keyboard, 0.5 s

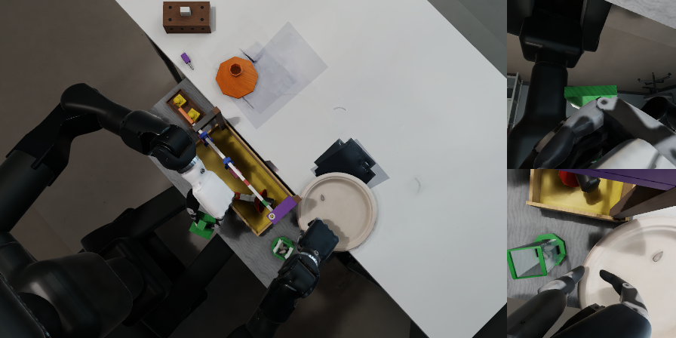R 140 1055 -56, -15 98 10, 61 1 79, 17, tips -10 89 177, -15 128 188, -23 87 125, -40 84 125, -57 84 116. L -120 934 -42, -34 60 -72, 90 -2 -44, 16, tips 21 100 168, 22 144 173, 26 104 118, 46 107 114, 62 108 107. Camera 1102, 0 100 10, 100 0 0

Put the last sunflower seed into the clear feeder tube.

R> d55 f28 w65 i2 e12 z7 L> x16
